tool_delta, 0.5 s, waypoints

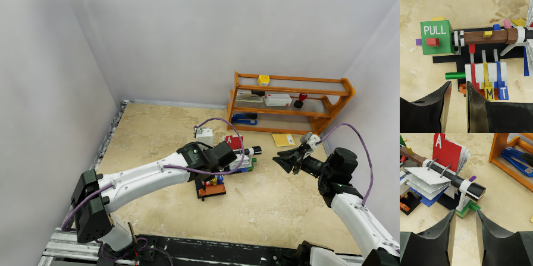R 307 621 381, -69 18 70, 71 0 70, 27. L 11 636 346, -7 72 69, 100 2 8, 19. Camera 819, 1 79 62, 100 -2 0

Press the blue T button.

R500500500500500500501 L477555499494506502481
